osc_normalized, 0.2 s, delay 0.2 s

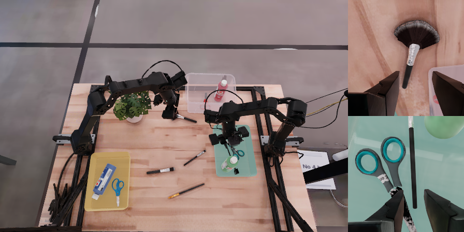R 22 -249 32, -40 -16 -90, -24 97 -7, 20. L 193 11 91, -6 -30 -95, 98 -18 -1, 34. Camera -296 18 1035, 43 0 -90, 1 -100 0

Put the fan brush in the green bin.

[-0.002, -0.003, 0.059, 0.000, 0.000, 0.000, 0.47, -0.001, -0.011, -0.034, 0.000, 0.000, 0.000, 0.15]
